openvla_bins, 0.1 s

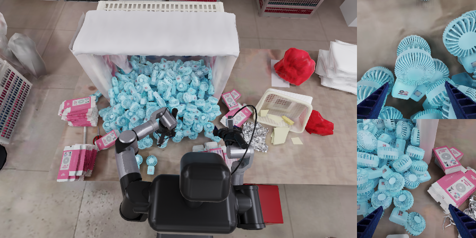R 284 41 1173, -9 -48 87, 99 -10 5, 103. L -107 113 1302, -17 47 87, -95 -31 -1, 91. Camera 1348, 1 -41 -91

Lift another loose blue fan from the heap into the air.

128 128 128 128 128 128 255 128 128 128 128 128 128 227
